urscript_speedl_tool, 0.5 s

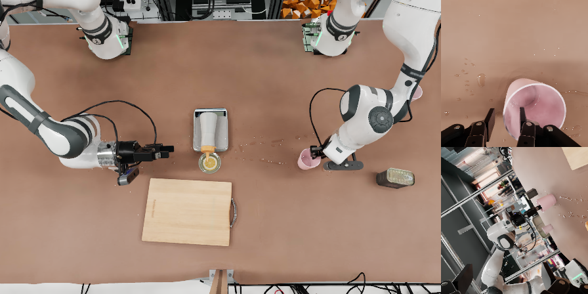R -173 816 258, 100 0 3, -1 86 50, 85. L 360 986 289, -14 99 0, -99 -14 -2, 34. Camera 1063, -2 95 32, 100 2 0

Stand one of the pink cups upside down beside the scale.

speedl(in_tool([-0.002, 0.002, 0.000, 0.00, 0.00, 0.00]), a=5) # right
rq_move(0) # right
speedl(in_tool([0.002, 0.001, -0.007, 0.00, 0.01, -0.01]), a=5) # left
rq_move(255) # left
